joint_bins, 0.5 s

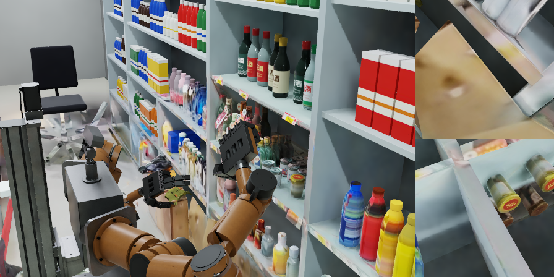R joints 85 14 116 92 -135 -39 27, 526 -331 264, 75 27 -61, -48 -42 -77, 72, tips -95 -69 154, -119 -143 154, -94 -163 152, -37 -90 42, -19 -109 35. L joints -73 -99 -158 77 -140 -107 -27, 548 515 -279, 80 1 -60, 60 -1 80, 151, tips -94 46 167, -183 208 115, -160 232 111, -37 91 43, -19 109 35. Torso joints 167. Base. Head 0 19. Camera -211 -1685 893, 37 86 -34, 92 -39 0

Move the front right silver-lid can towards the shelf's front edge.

128 128 128 128 128 128 128 122 128 128 128 128 128 128 128 128 128 128 128 128 128 128 128 128 128 128 128 128 128 128 255 128 128 128 128 128 128 128 128 128 128 128 128 128 128 128 128 131 147 138 128 128
